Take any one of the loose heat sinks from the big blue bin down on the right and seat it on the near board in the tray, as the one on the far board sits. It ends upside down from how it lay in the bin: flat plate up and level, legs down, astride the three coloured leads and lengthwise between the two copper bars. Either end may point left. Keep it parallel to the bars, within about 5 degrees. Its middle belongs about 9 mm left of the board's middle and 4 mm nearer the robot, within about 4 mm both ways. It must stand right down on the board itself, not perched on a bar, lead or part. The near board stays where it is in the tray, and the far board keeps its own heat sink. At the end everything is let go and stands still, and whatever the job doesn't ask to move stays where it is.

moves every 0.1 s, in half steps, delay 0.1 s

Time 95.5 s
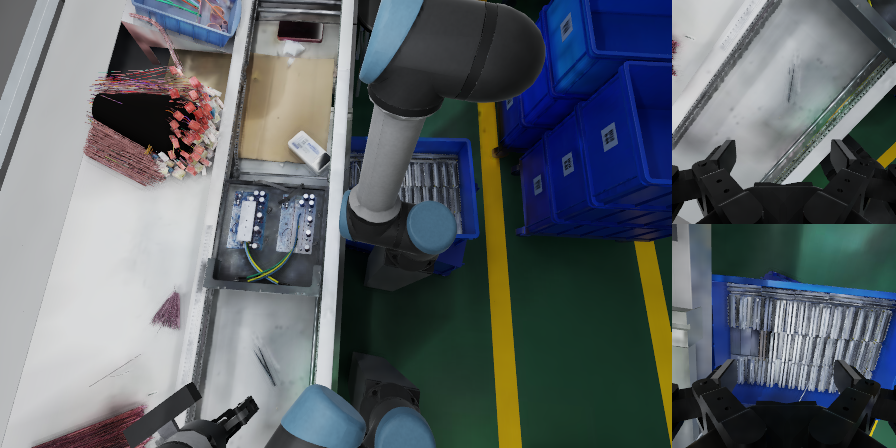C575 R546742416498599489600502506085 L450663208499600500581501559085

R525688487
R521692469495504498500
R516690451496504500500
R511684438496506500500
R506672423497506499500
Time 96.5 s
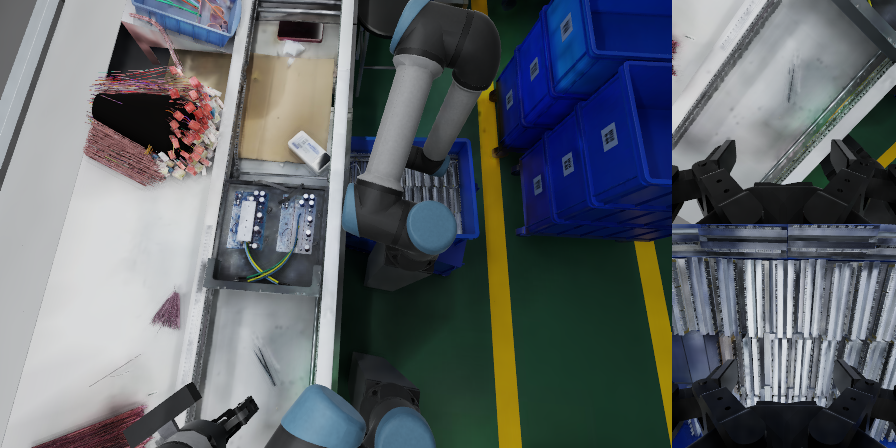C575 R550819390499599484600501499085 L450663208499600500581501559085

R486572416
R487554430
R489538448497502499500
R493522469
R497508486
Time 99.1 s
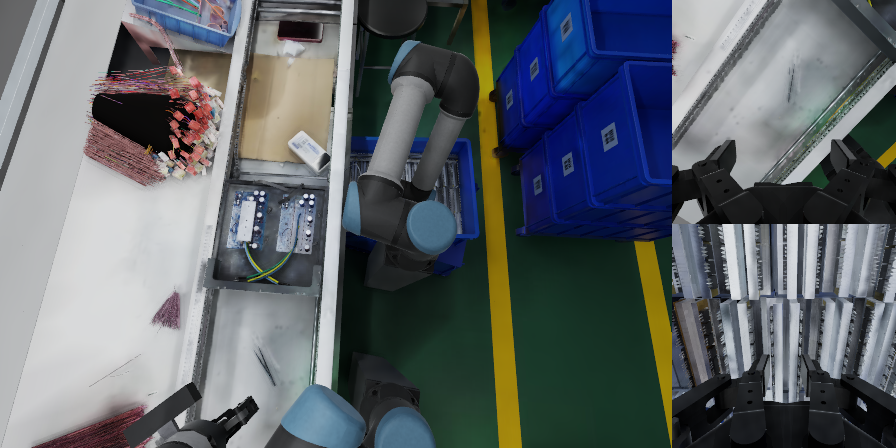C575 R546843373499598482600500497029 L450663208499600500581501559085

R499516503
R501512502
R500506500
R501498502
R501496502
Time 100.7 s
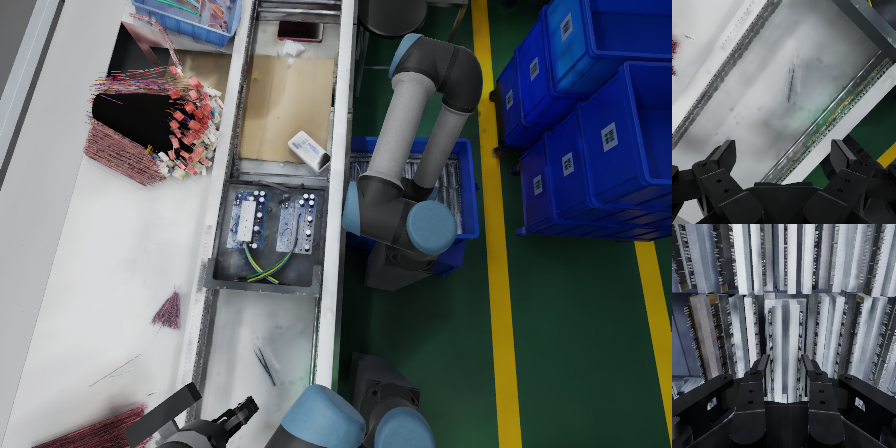C575 R546837373499598482600500497027 L450663208499600500581501559085

R501488504
R501496504
R501498504
R501498504
R501498504
R501498504
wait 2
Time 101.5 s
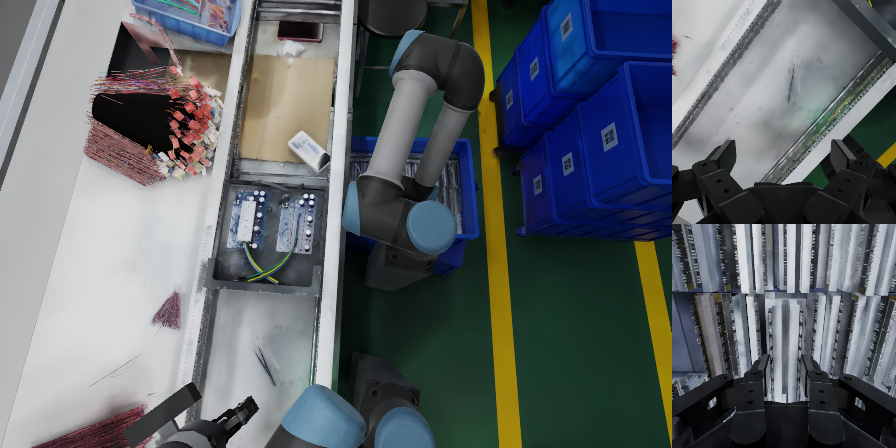C575 R546835373499598482600500497027 L450663208499600500581501559085

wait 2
R498496505503500501490
R494484517507506506490
R488466536514512514490
R483444557522518524490
R480422573528522530490
R481400588534526534490
R487380597537528537490
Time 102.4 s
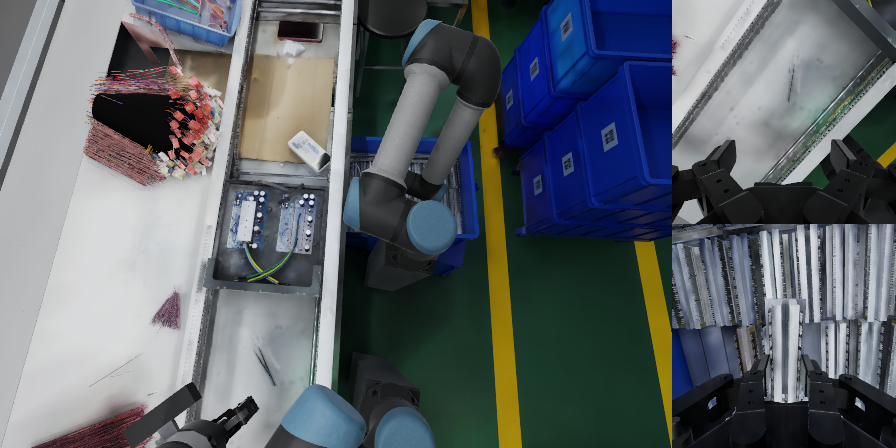C575 R542823384482598498598517487027 L450663208499600500581501559085

R491360602542528540490
R497340601547528540490
R503324595551526539490
R510316584550524537490
R516314571549520535490
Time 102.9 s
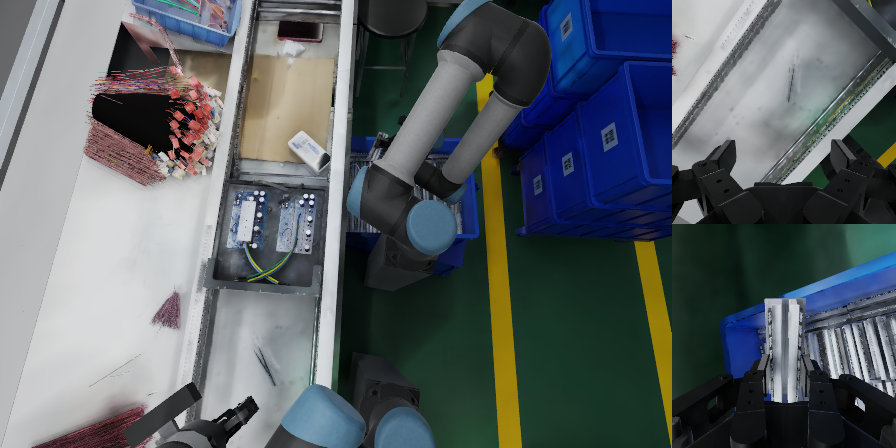C575 R541788407457582538583553480027 L450663208499600500581501559085

R517316558548518531490
R518326542546514526490
R515344529540512522490
R513372519532508518490
R510402509525506514490
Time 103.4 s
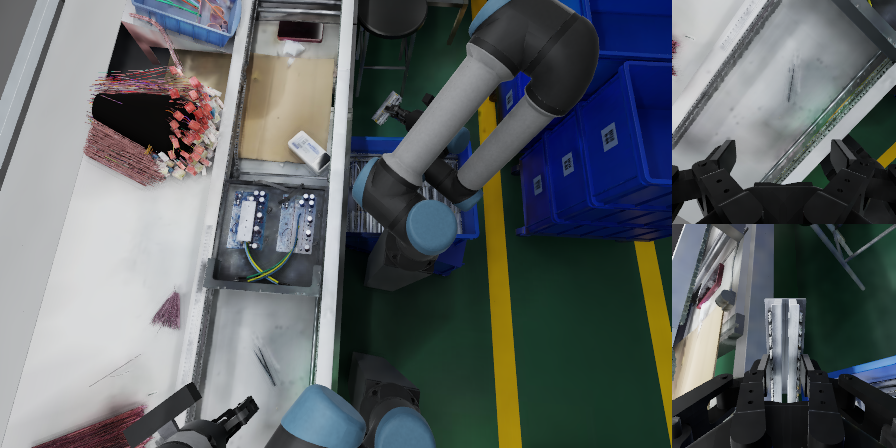C575 R545749418448552568567574494027 L450663208499600500581501559085

R506440504515504507490
R503474501508502504490
R500494500
hold
hold
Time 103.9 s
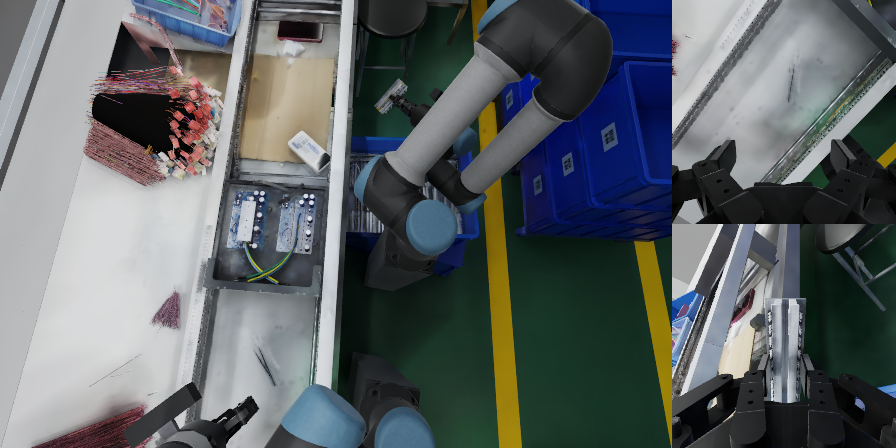C575 R546738419447543574563578500027 L450663208499600500581501559085

hold
R501496502
R496482508505498502490
R488460515515494505490
R480436522524490508490
R475412524531486510490
R469392524536484512490
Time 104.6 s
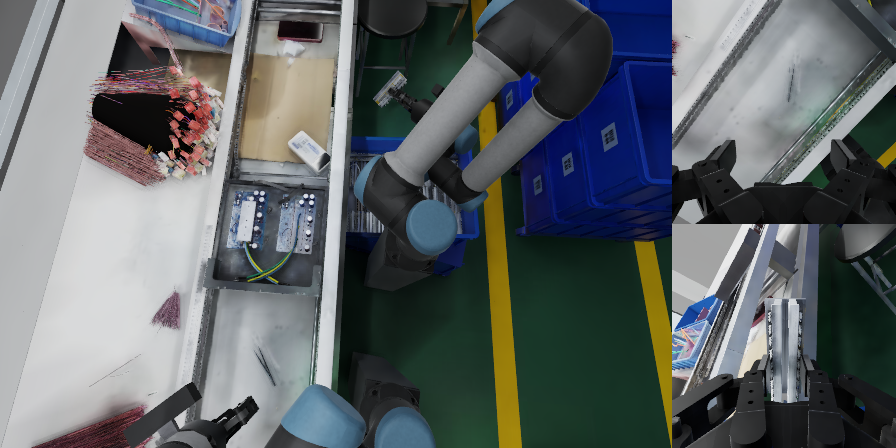C575 R543730422443533575559580510027 L450663208499600500581501559085

R464376518542480514490
R457362510545476518490
R454350496549470518490
R450342480551466517490
R451340460554464519490
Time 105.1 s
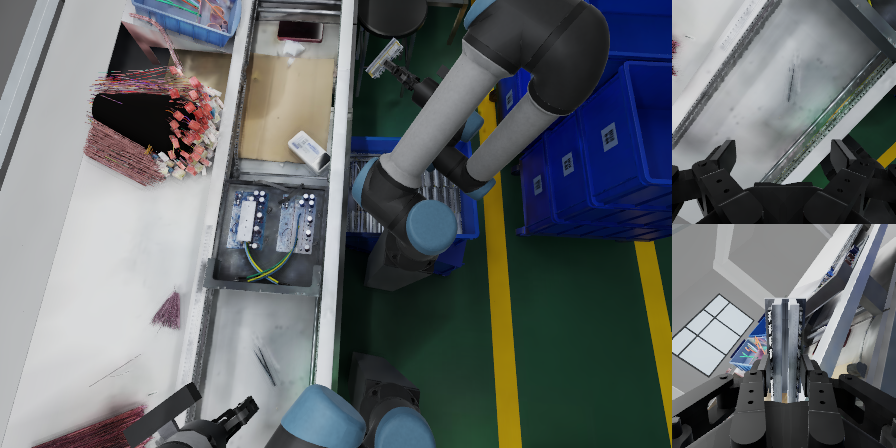C575 R536704424430503571546578542027 L450663208499600500581501559085

R453342443552460519490
R456348427551458517490
R461356412549454516490
R468366401549454516490
R476380394544452516490
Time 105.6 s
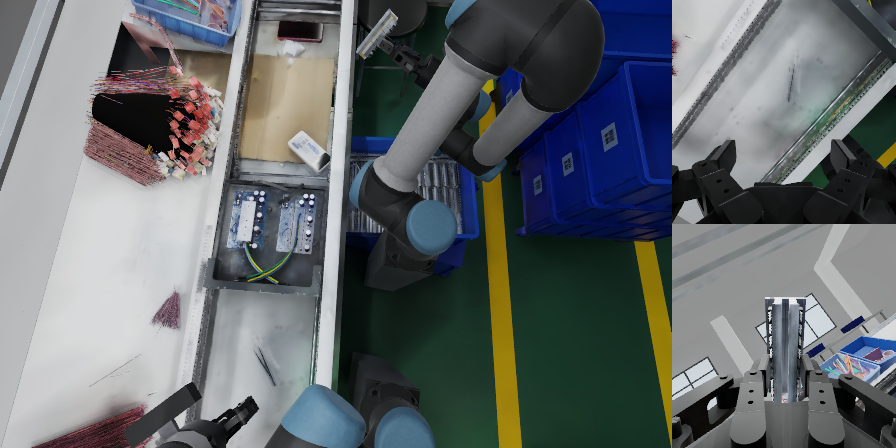C575 R525665408413465535512554584027 L450663208499600500581501559085

R483396391541454513490
R490412393538454511490
R499428398535458508490
R504440407531460508490
R508452418525466506490
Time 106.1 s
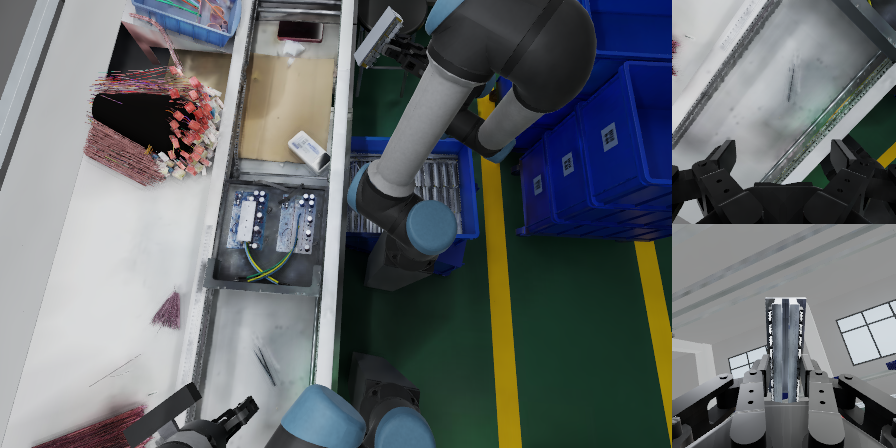C575 R523644384413452490476525594027 L450663208499600500581501559085

R507464433521472505490
R507476450514480503490
R504486471509486501490
R500494487504494499490
hold
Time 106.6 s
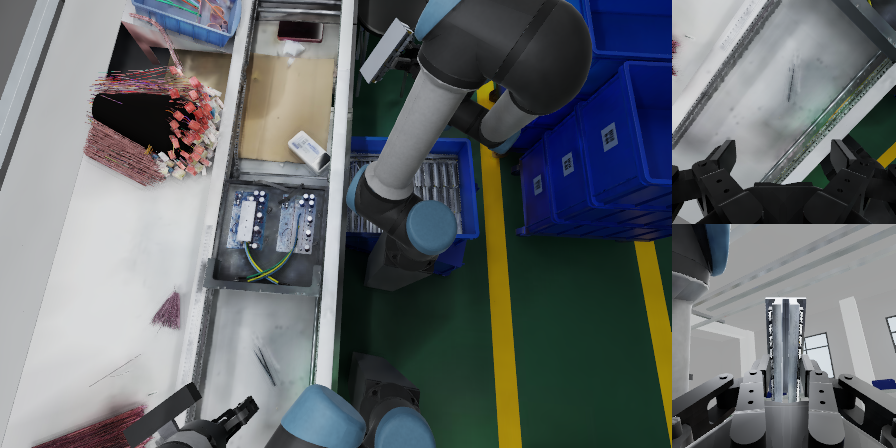C575 R525637372418452469459512590027 L450663208499600500581501559085

hold
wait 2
L496494518502504499500
L488480566509518497500
L479460640521538492500
L480442716530558489500
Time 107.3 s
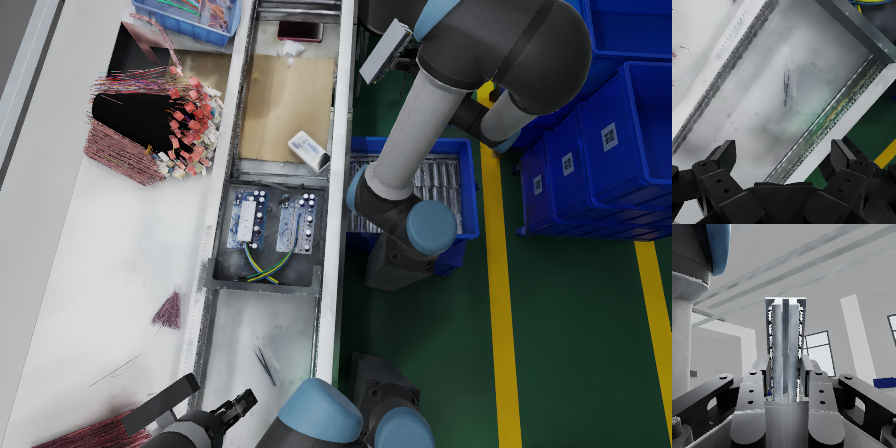C575 R525637371418453468458512590027 L449661215501600503585498553085

L493428782537572484500
L502450695526550490500
L523446724532558488500
L558440777539572485500
L554448744533562486500
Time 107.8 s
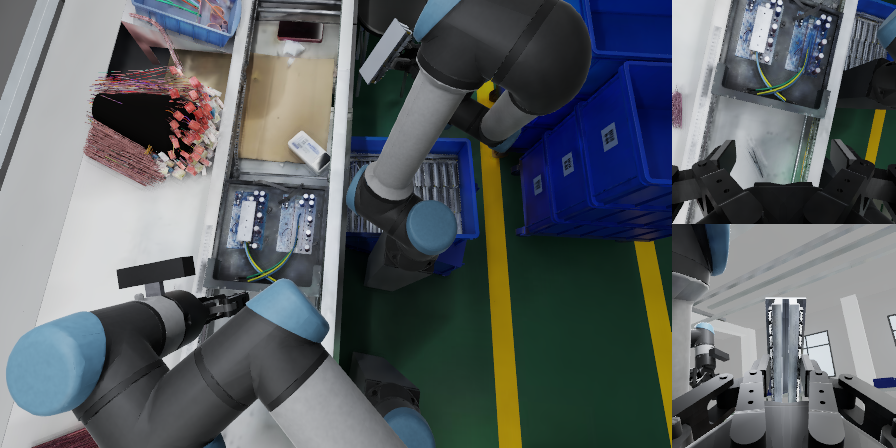C575 R525637371418453468458512590027 L450648267517596524598481506085

L585454742535562485500
L627450769542572482500
L614458735538564486500
L635466710535560485500
L667468709538564482500
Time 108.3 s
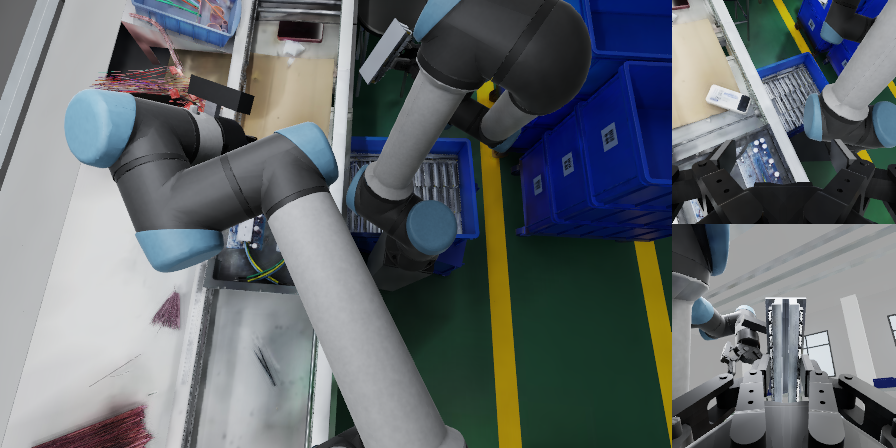C575 R525637371418453468458512590027 L473638324545583534583476450085

L647474680532554484500
L644482641531546484500
L646484625529544485500
L673484639534550481500
L610490579519530489500
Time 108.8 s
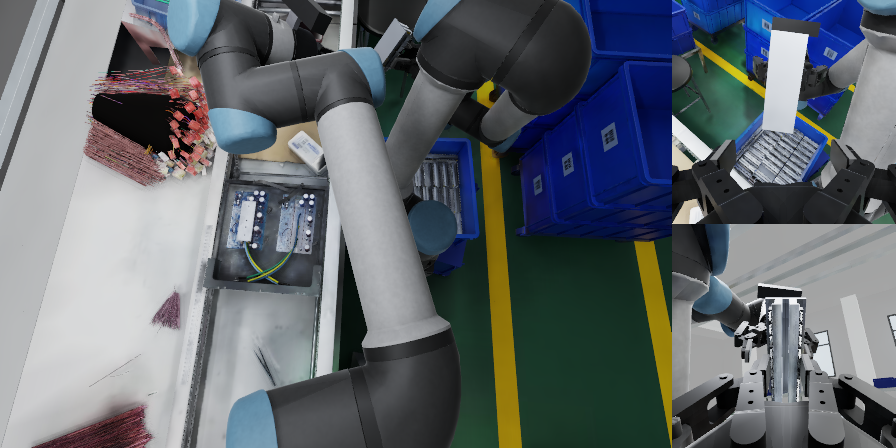C575 R525637371418453468458512590027 L509633362569566529551484415085

L549494535509514495500
L512496508
hold
hold
hold
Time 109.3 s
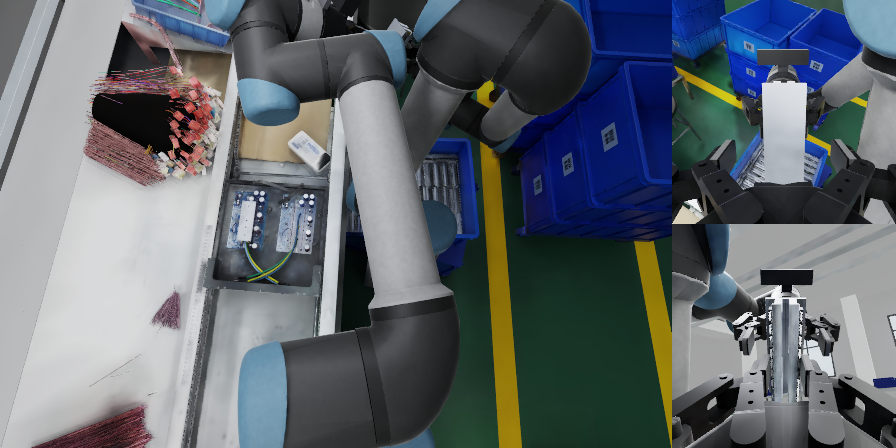C575 R525637371418453468458512590027 L519632369574562525541488410085

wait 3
L503498501502500499488
L504498500502500499488
L504498500500500500489
L504498499500500500488
L504498499500500500488
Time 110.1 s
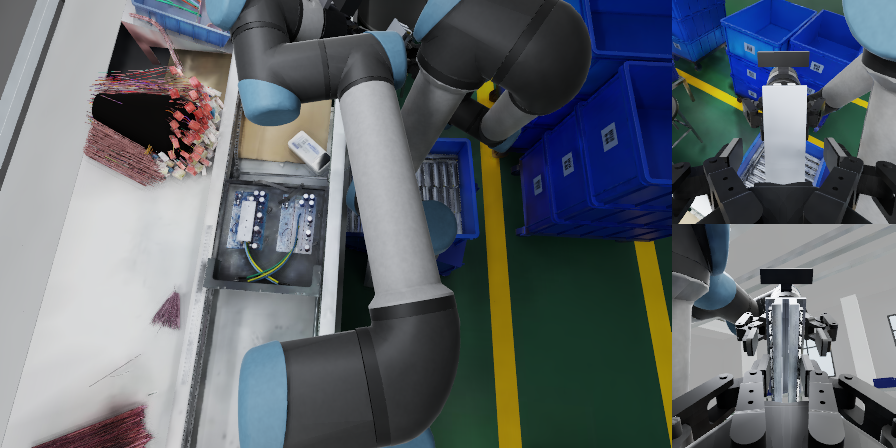C575 R525637371418453468458512590027 L519632369574562526541488410072

L504500499500500500479
L503498497500500500490
L501498497500500500484
L501498497500500500494
L502498499500500500488
